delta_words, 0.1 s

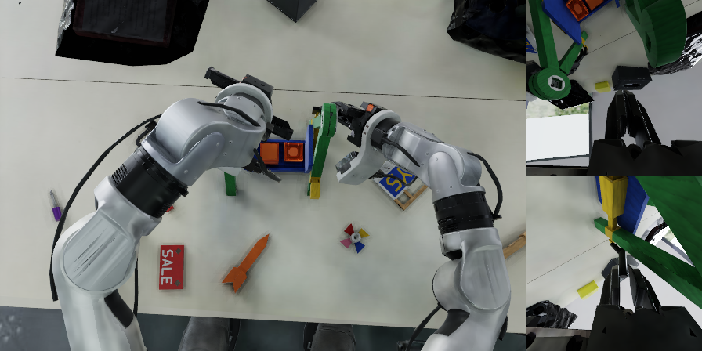R 115 724 285, -51 61 60, -79 -61 -5, 11. L -8 610 266, 15 76 63, -90 -15 40, 0. Camera 834, 0 97 24, 100 0 0

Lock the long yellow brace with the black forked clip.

R down 1 near 2 tipaway 0 close 11 L right 0 tipaway 0
